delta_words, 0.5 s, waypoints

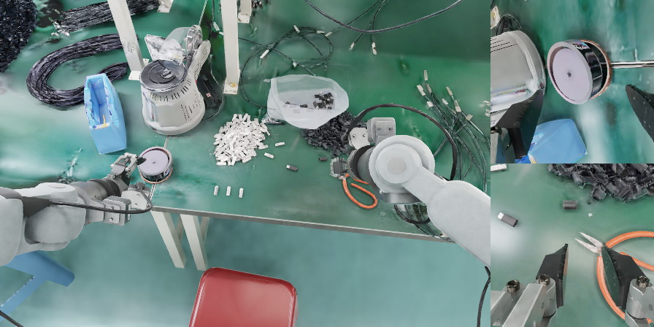R 220 768 489, -5 87 50, 100 2 8, 32. L -236 763 470, 19 69 70, -18 72 -67, 70. Camera 835, 0 84 55, 100 0 0

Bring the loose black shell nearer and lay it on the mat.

R left 21 down 24 away 47 tipnear 8 tipright 2 close 1 L right 0 tipaway 0 open 1
